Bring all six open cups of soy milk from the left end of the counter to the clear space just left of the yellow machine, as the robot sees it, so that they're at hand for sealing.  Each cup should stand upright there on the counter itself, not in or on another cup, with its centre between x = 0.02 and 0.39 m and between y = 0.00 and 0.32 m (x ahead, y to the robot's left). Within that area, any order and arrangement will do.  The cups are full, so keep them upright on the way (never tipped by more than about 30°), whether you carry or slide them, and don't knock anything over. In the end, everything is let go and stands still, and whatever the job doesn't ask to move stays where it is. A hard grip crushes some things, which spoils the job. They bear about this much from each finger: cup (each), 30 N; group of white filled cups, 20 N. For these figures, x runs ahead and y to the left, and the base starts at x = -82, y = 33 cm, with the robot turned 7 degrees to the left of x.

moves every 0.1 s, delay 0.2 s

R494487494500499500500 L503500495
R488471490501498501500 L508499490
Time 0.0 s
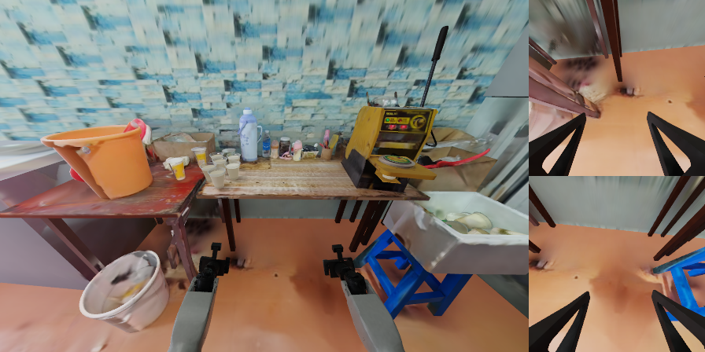C529 R587690366508560579599488499089e577661214 L439689368491561579599514501089e449661216 E500529

R489473492 L507500490
R488473493501498501500 L508502489
R487471490500498501500 L509500489
R484466487500497502500 L511499487
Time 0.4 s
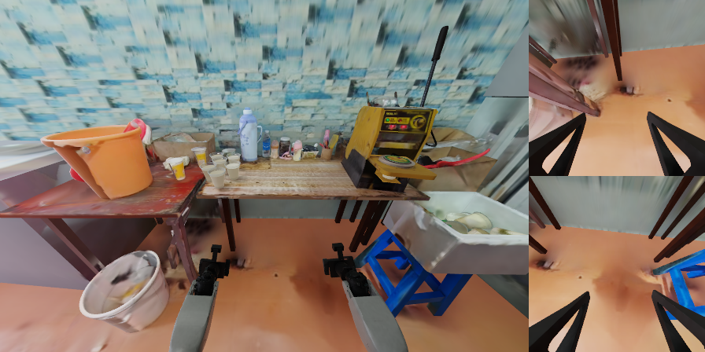C529 R584683363506560580599488501089e577661211 L439689365490561579599514502089e450661213 E500529

R489474493 L508500491
R491476493 L508501489
R488472490500498501500 L509500487
R483467487500497501500 L512499485
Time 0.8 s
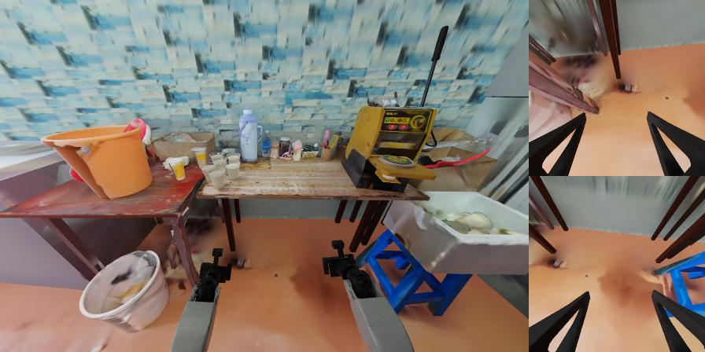C529 R579673359503561579599490504089e577661209 L442690361490561579599514502089e451661209 E500529

R489474494 L510501489
R491475493501498501500 L509501488
R490473488 L510499486
R491476492e595482509 L508496490e504501489
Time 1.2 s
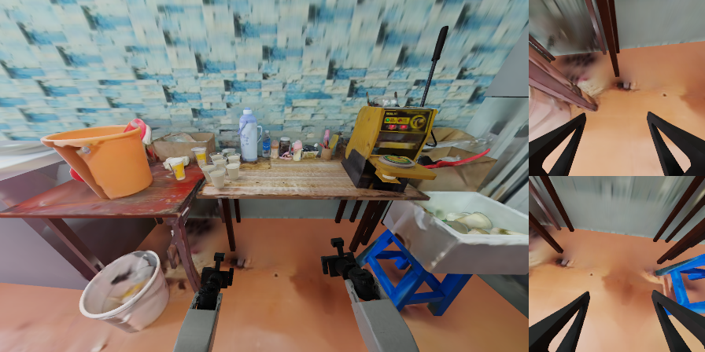C529 R574664355501561579599490507089e578660207 L445691356490561579599514501089e453661204 E500529

R488469493501498501500e616483520 L510498486e504508487
R497477497e615486525 L506500492e503512492
R498466491500498498500e610479527 L508502490
R489456484499497499500e603470528 L511505484
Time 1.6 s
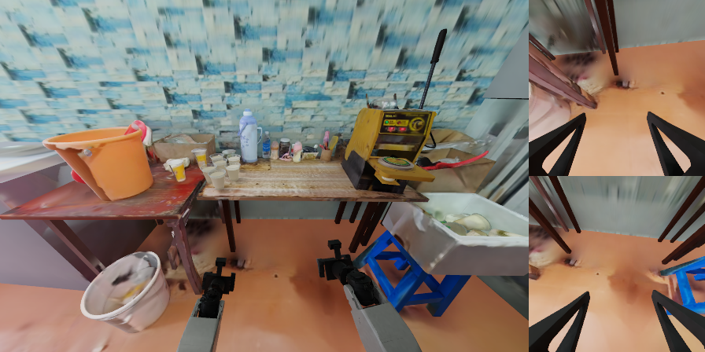C529 R568662346496561579599494510089e586659200 L446691346490561579599514502089e454660194 E500529

R481447479499495500500e595466530 L514505479
R486457482499496499500e581467527 L511503486
R486456480499496499500e566471526 L510502487
R483454479499496499500e556472527 L511500485
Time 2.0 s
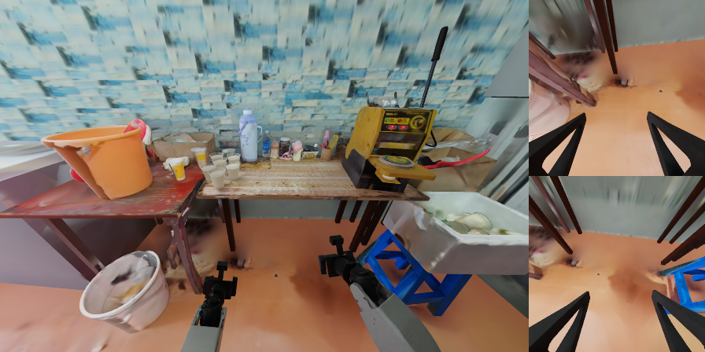C529 R567653349496561579599494510089e606654210 L451692346491561578599514501089e456660195 E500529

R482451480500495500500e545475527 L513499482
R489464490502496500500e532481522 L511503486
R492469494503498499500 L509503486
R489472491501498500500 L510501484
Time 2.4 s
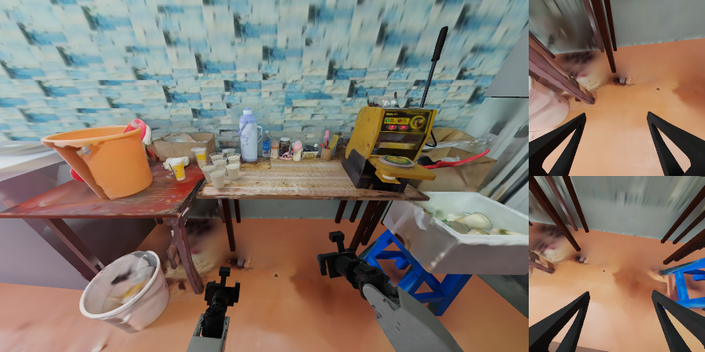C529 R561639342492563577599495515089e623645218 L455692340491561579599514501089e458658189 E500529

R480468486500496502500e506496519 L513500481e500496480
R486473493502497502500e505496516 L511503486e497497486
R493472496 L509503487
R490471492501499501500 L507500485
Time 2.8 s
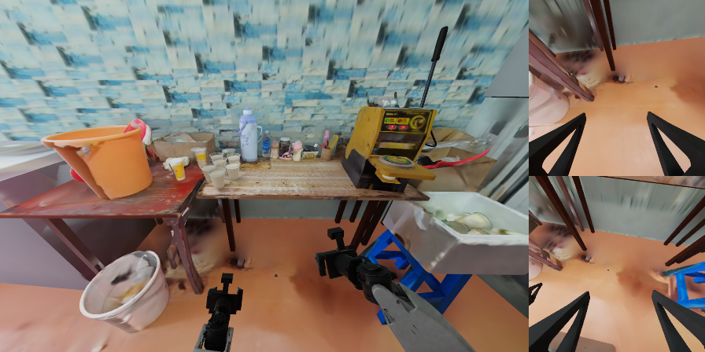C529 R555630337488563577598495519089e627642223 L459692334490561579599514501089e459656183 E500529

R484464486499498502500 L511497482
R488469491 L509498484
R488469491500499500500 L510496486
R484465488499498501500 L510493486
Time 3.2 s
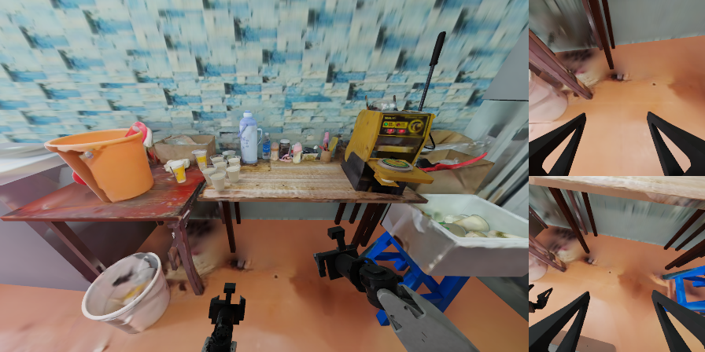C529 R551619333486561578598495521089e627635222 L460692327490561579599514502089e459648176 E500529

R484460486501497502500 L511493483e497464490
R490468492500500501500 L510495487e494466495
R494482497 L505496494
R491478494499500501500 L501493494
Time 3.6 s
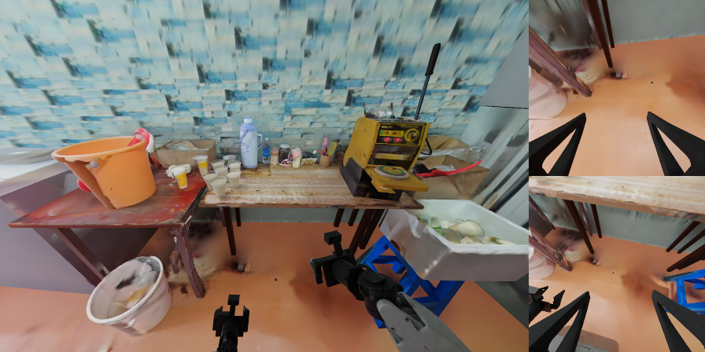C529 R550626332482561577597496525089e629642224 L467709324489560579599513503089e464653176 E500529

R486468489500498501500 L506493490
R484461486502496502500 L510495485
R489468492500499500500 L508496489
R496482498 L505495495e496479502
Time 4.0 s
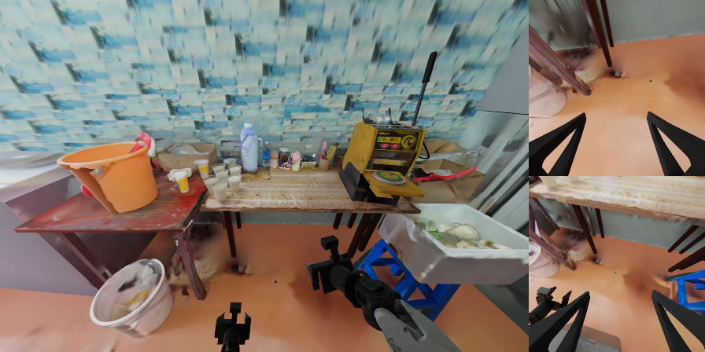C529 R544624325482562577597498525089e623641217 L465713321491560579599514501089e457650174 E500529

R492478494498500501500 L505494495e495478502
R487468489e494480497 L507492494e497476501
R485463489500498501500e494478498 L507492491e500474499
R487468491e494478498 L506493492e500475501
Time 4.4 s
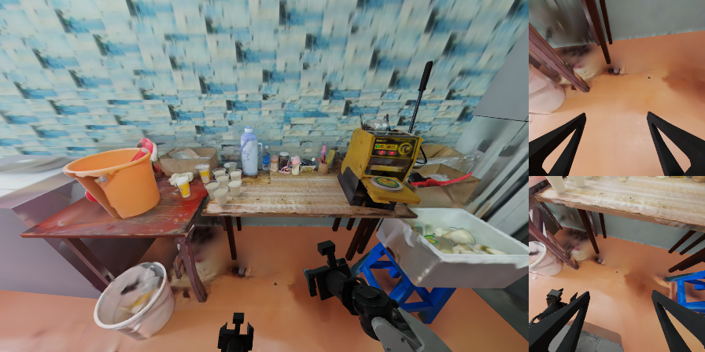C528 R543626323479563575596498529089e626641218 L470723315489561578599514504089e463648172 E500529

R491472494500500501500e494478496 L505493495e500475503
R492474494e493479495 L504491498e500476506
R492478494500499502500e496486499 L504491499e499485502
R494481496 L504492499
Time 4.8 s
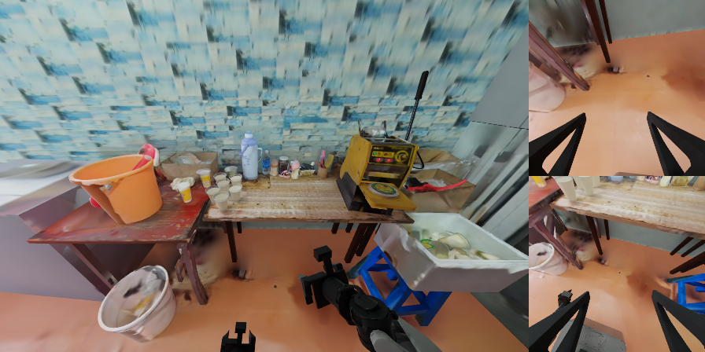C529 R538629320478562575596498529089e621645215 L471736313490561578599514502089e460652175 E500529

R495484498 L503495499
R495486498 L502497498
R495485498501499501500 L503495499
R496487498e500493502 L504494500
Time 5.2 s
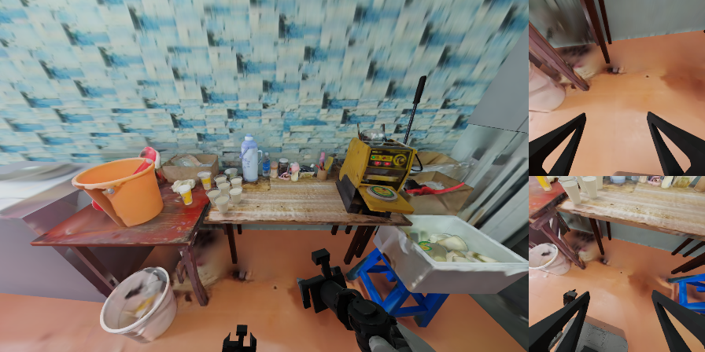C529 R536632316477562575595499530089e620648212 L471742310490561578599514502089e460654174 E500529

R496487498 L504495500
R497489499 L503496500e495495501
R498490500 L503496500e495497501
R499493501 L502495502
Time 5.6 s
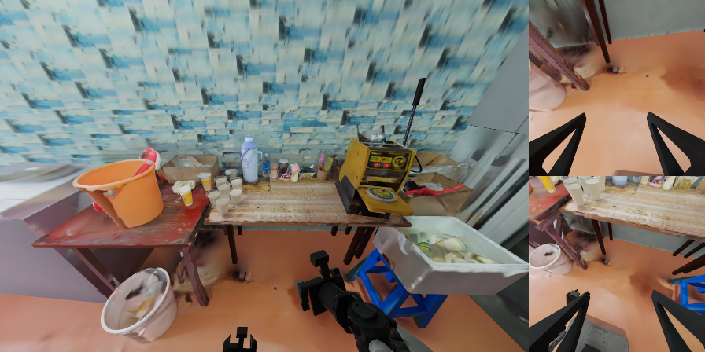C529 R537629315475562574595500532089e623645213 L474740308489561578599514503089e464651173 E500529

R499494501 L499495503
R499494501 L499496503
R499494501 L500496503
R499496501 L500496502
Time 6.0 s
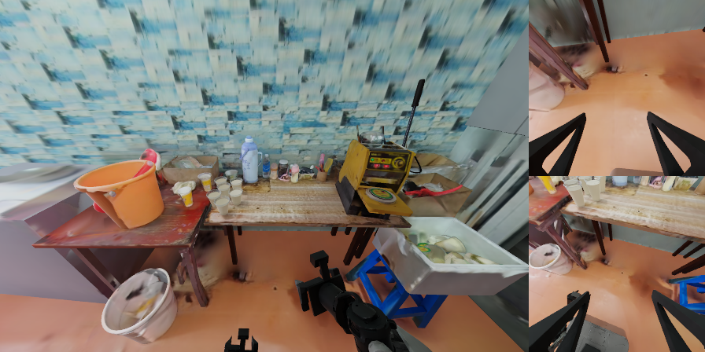C529 R535628315477562575595499530089e620644211 L474741309491561578599514501089e459651175 E500529

R500496500 L500497501
R500497500
R500498500
hold
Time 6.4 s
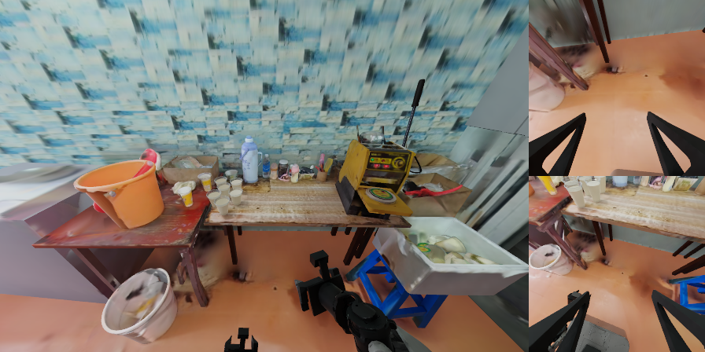C529 R535628315477562575595500530089e620644211 L474740309491561579599514501089e459651175 E500529

hold
B505501503
B510501506
B515502508
B518503508
B520504508
B520504508
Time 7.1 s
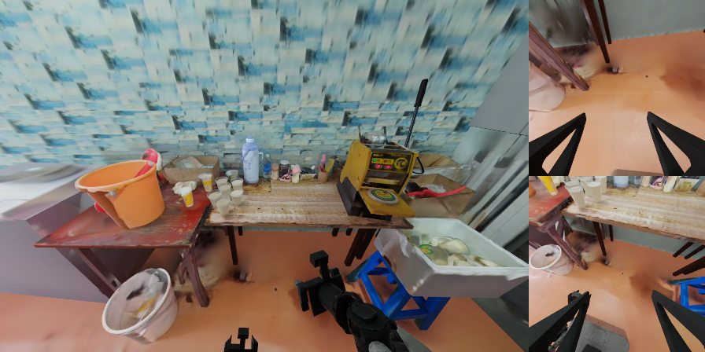C529 R535628316476562575595500530089e620644212 L474740310491561579599514501089e459651176 E500529

B520504508
B520504508
B520504508
B520505508
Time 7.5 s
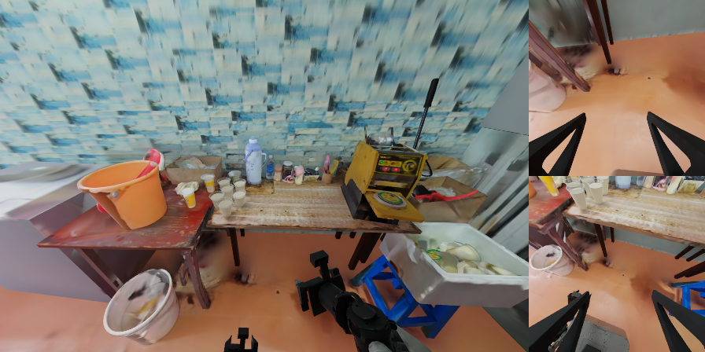C529 R533628315476562575595500530089e618644211 L472740309491561579599514501089e458651175 E500529

B520505508
B520505509
B520504509
B520504508
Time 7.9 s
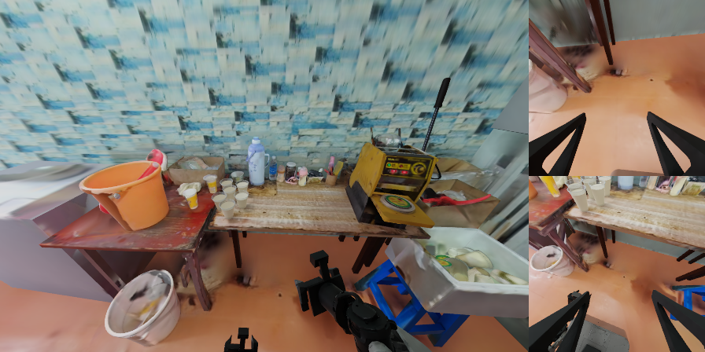C529 R530627317475562575595500531089e616643214 L469739310490561579599514502089e456650176 E500529

B520504508
B520504508
B520504508
B520504508
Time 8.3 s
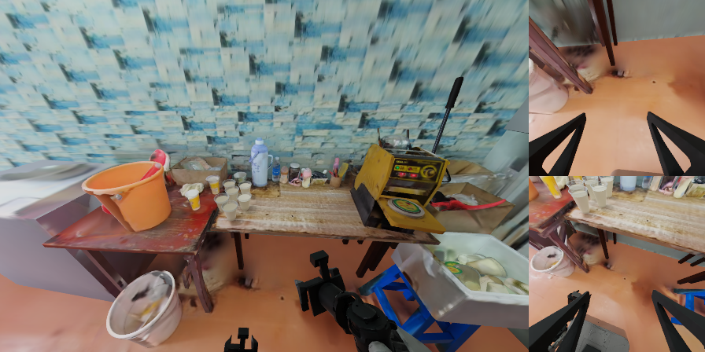C529 R534625316476562575595500530089e618642212 L473738310491561579599514501089e458648176 E500529

B520504508
B520505508
B520505508
B520505508
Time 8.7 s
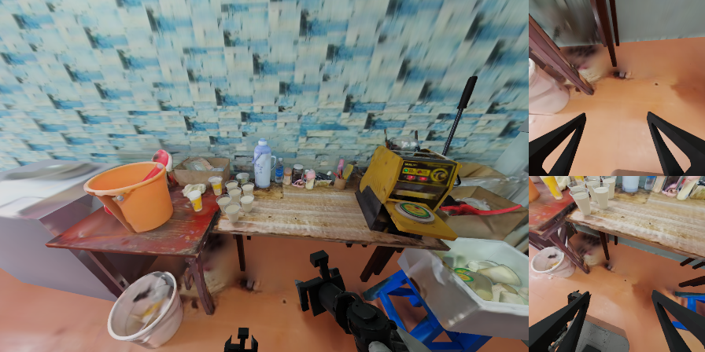C528 R535629316476562575595500531089e621645213 L474741310490561579599514502089e461652176 E500529

B520504508
B520504509
B520504509
B520504508
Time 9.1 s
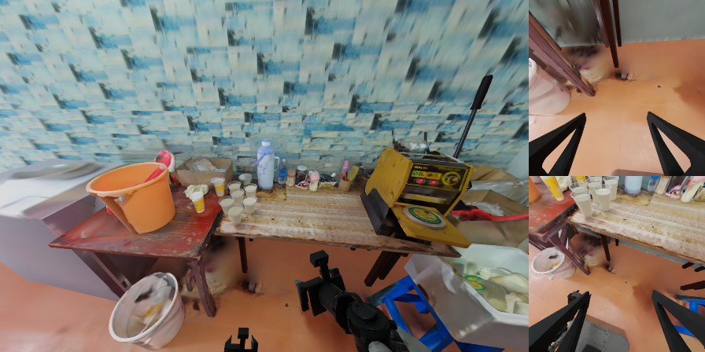C528 R533627316476562575595500531089e619643213 L472739309490561579599514502089e459650175 E500529

B520504508
B520504508
B520504508
B520504508
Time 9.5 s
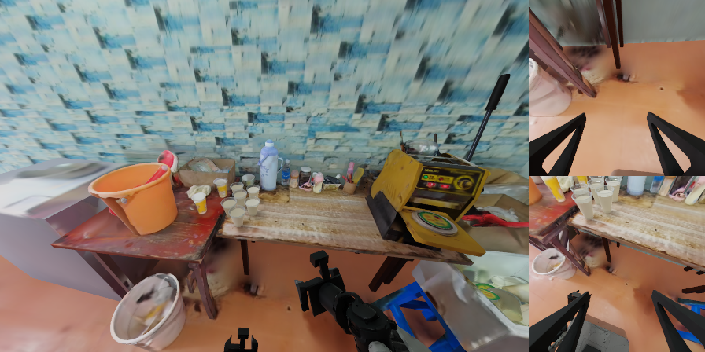C529 R534629316476562575595500531089e620646213 L473742310490561579599514501089e459652176 E500529

B520504508
B520504508
B520504508
B520504508
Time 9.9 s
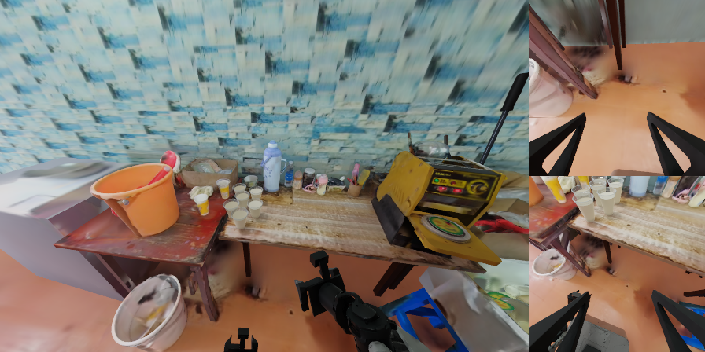C529 R534629317476562575595500531089e619646214 L473742311490561579599514501089e459652177 E500529

B520504508
B521504508
B521505509
B521505508
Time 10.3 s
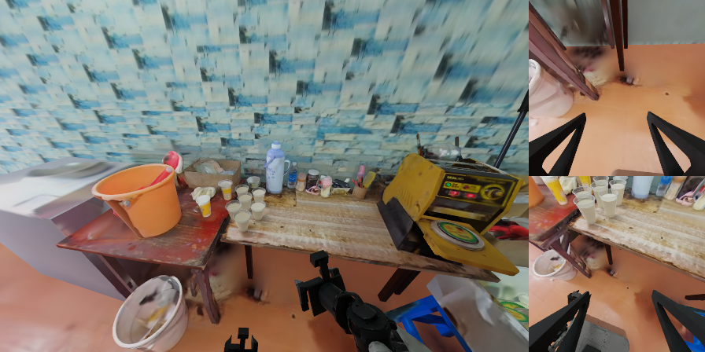C529 R534630316475562574595500532089e621647214 L474743310489561578599514503089e461653175 E500529

B520505508
B520504508
B520504508
B520504508
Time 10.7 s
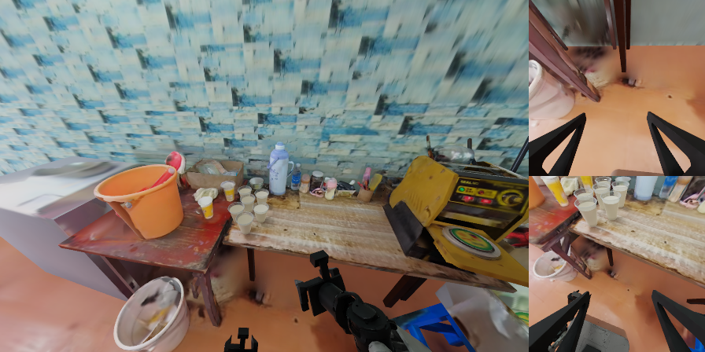C529 R535630317476562575595500531089e620646214 L474742311490561579599514502089e460653177 E500529

B520504508
B520504509
B520504508
B520504508
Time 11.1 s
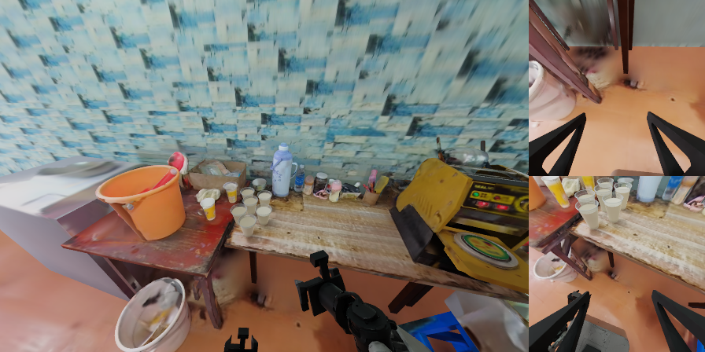C529 R535629318476562575595500531089e621645215 L474741312490561579599514502089e461652178 E500529

B520504508
B520504508
B520504508
B521504508
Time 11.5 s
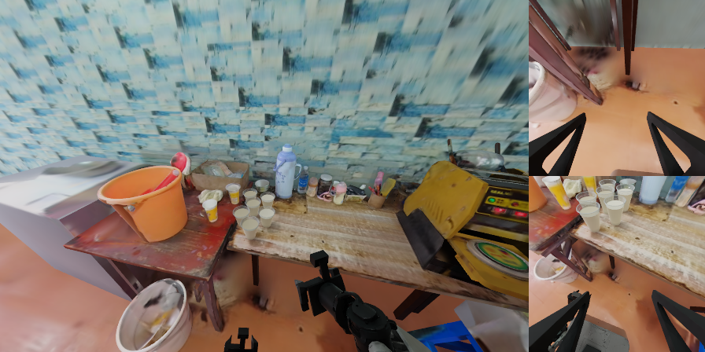C528 R533630314476562575595500531089e618647211 L472743309491561579599514501089e457653174 E500529

B521504509
B521504508
B520504508
B520504508
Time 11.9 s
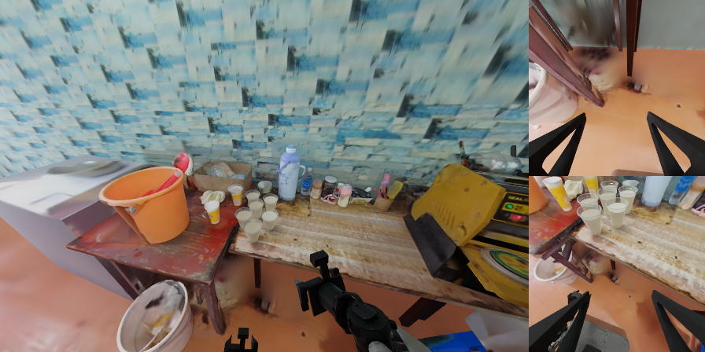C529 R536630317475562575595500531089e622646214 L475742310490561579599514502089e462653176 E500529

B520504508
B520504508
B520504509
B520504509
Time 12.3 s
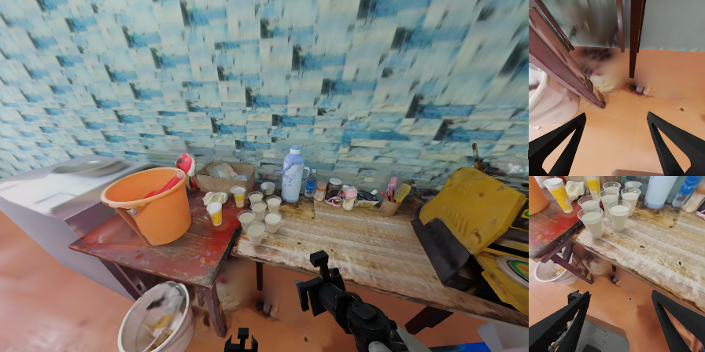C529 R535631315476562575595500531089e621648212 L474744309490561579599514502089e461654175 E500529

B520504508
B520504508
B520504508
B521504508
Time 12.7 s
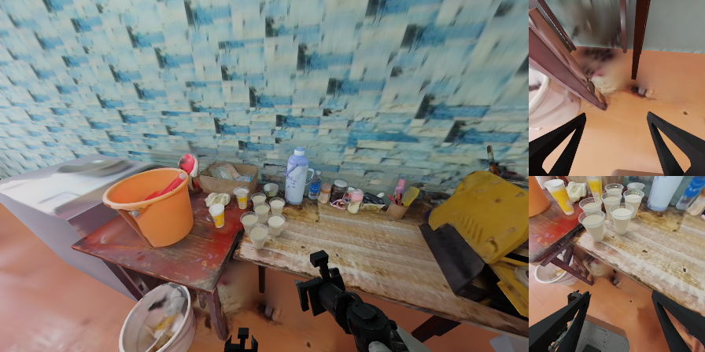C529 R534630316476562575595500531089e620647213 L473743311491561579599514501089e459653176 E500529

B521504508
B521504508
B520504508
B520504508
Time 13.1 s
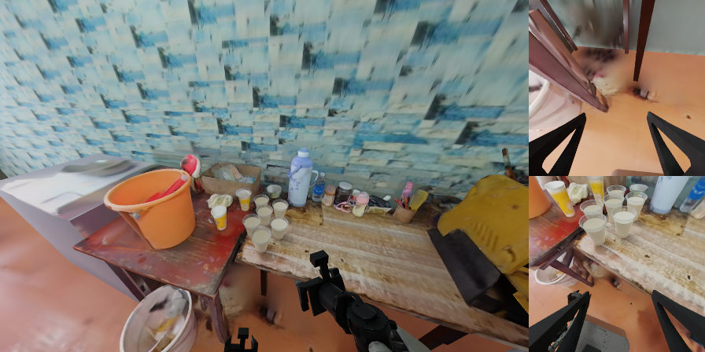C529 R533629315475562575595500531089e619645213 L472741309490561579599514502089e459652175 E500529

B520504508
B520504508
B520503508
B516503506
